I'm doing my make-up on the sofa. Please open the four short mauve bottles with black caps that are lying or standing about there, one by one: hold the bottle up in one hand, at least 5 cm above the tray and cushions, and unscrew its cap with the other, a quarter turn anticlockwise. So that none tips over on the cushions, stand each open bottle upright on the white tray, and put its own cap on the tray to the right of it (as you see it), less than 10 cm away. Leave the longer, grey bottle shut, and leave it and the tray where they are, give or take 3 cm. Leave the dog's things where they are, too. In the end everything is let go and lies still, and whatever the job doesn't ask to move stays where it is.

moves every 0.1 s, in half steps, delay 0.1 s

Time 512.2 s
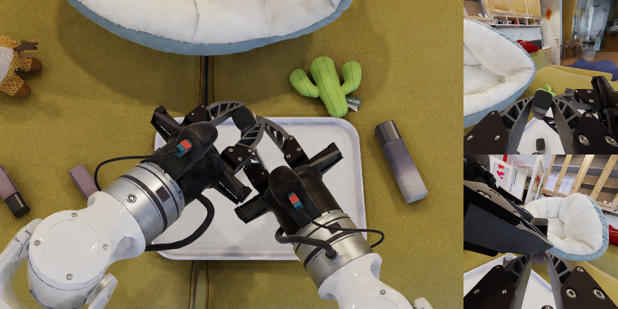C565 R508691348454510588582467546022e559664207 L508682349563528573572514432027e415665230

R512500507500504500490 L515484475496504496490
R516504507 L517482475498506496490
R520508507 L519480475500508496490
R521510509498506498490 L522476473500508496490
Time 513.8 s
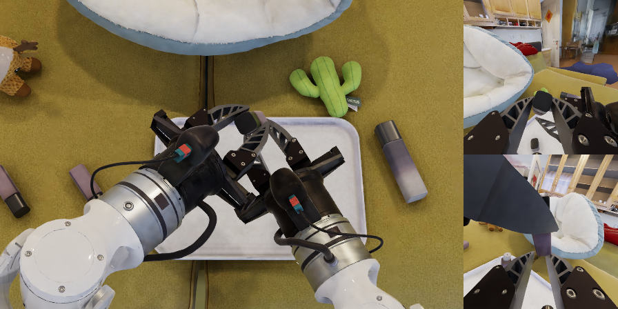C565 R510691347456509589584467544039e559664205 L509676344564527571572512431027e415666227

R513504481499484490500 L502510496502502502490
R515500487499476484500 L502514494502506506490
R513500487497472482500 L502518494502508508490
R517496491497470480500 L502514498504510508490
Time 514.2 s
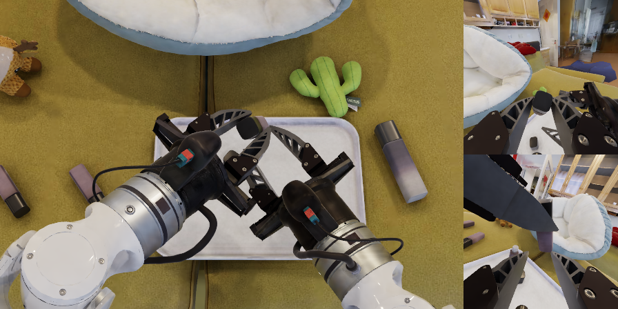C565 R512692343446514583574462555043e566661205 L510678343566528570570514429027e415666227

R515496491497470480500 L502514496503510510490
R516494493499470480500 L500514498503510510490
R516494493499470482500 L502512498503510510490
R518494497497470482500 L500512498503510510490
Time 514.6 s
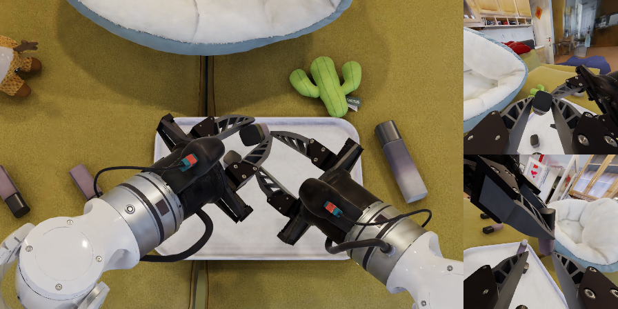C565 R514692340431524568554455571043e576655212 L511681342569531566563519425027e412664230

R518492497497470480500 L502512496503510510490
R516490499497468480500 L502514498503510510490
R514490501497468480500 L502512498503510510490
R516488507499470480500 L500512498503510510490
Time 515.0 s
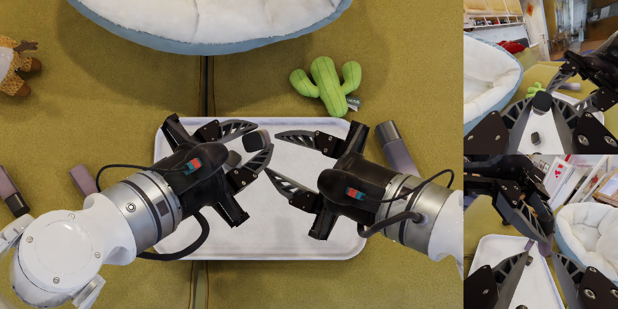C565 R517691339421538548527450583043e583649224 L512684341571535561556526421027e409663233

R514486509499470482500 L500512498503510510490
R510490509499482490500 L500508500502506506490
R509488511499484490500 L500506500502506504490
R508494500497476486500 L502510498504508506490
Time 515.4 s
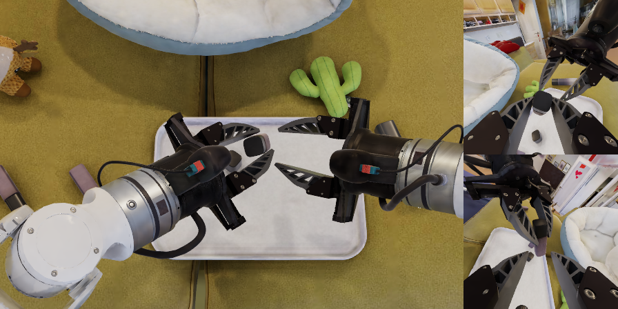C565 R518690339418545536510450586043e585646234 L512685340572537558550529419027e408661235

R508488508501482488500 L498510500502506506490
R509486511501486490500 L500508500
R510494505499482488500 L500510500502502502490
R508490508498488492500 L500508498
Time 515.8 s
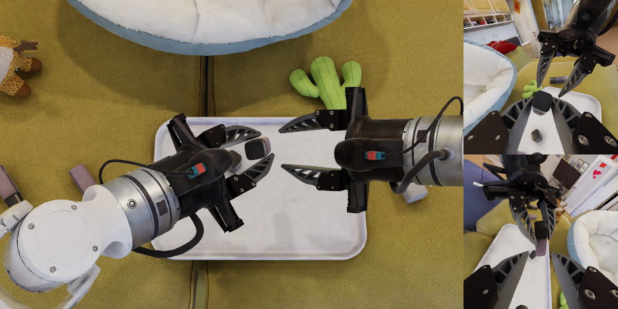C565 R520689340418552524494450587043e584644241 L512687340573538556547531417027e407661236

R502494506 L498504500
hold
hold
hold
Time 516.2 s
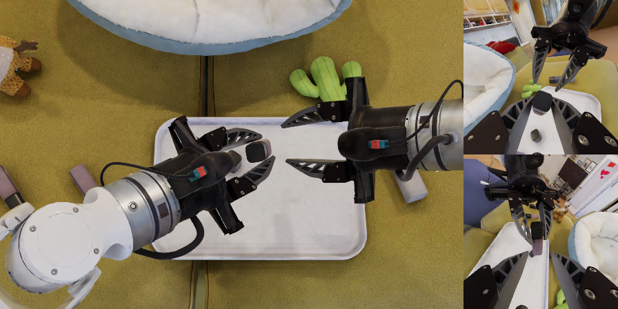C565 R521688341419554521490451586043e583643245 L512687340574539556546532417027e407661236

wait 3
R482512503500494496500
R464524504500488492500
R456526505500490494500
R459526508
R469522508e495496512
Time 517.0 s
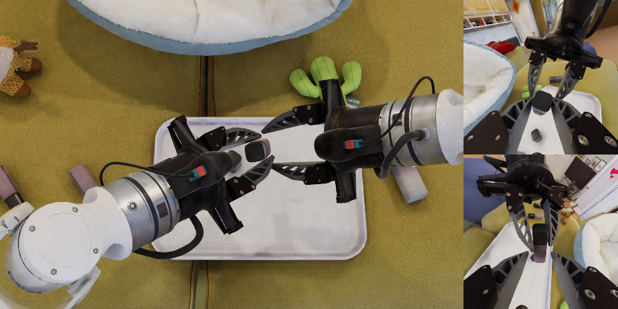C565 R513693342420557517483452586043e580644249 L512687340573539556546532417027e407661236

R476516505e499492510
R494508504500500498468
R500504502500500498468
R502502502500500500479
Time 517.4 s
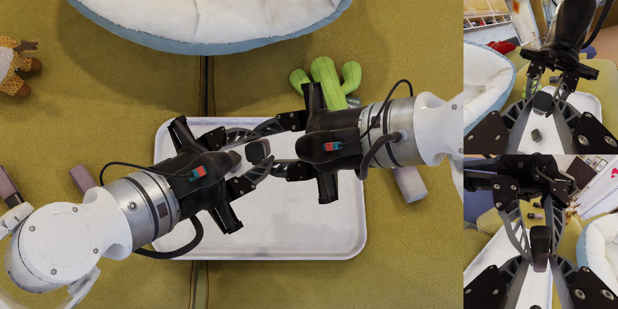C565 R510694342420557517483452586024e579643251 L512688340574539556546532417027e407661236

R500502500500500500487
R502502500500500500487
R502500500500500500487
L500500500500500500514
